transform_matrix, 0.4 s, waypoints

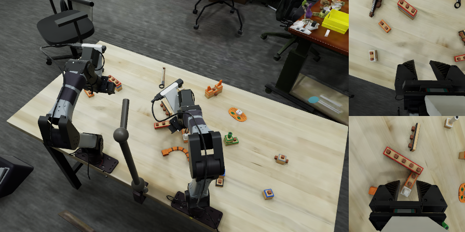R 294 -19 92, 37 37 -86, 89 -40 21, 50. L 217 325 206, 43 17 -89, 33 -94 -2, 51. Camera -382 -345 1064, 56 29 -78, 47 -88 0
right matrix: 0.264 0.892 0.367 0.294 0.841 -0.399 0.366 -0.019 0.473 0.212 -0.855 0.092; gripper: 0.050
left matrix: 0.840 0.328 0.432 0.217 0.282 -0.945 0.167 0.325 0.463 -0.019 -0.886 0.206; gripper: 0.051

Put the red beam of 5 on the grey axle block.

right matrix: -0.230 0.968 0.096 0.290 0.954 0.205 0.220 0.019 0.194 0.143 -0.971 0.085; gripper: 0.060
left matrix: 0.816 0.335 0.470 0.219 0.286 -0.942 0.174 0.325 0.501 -0.008 -0.865 0.215
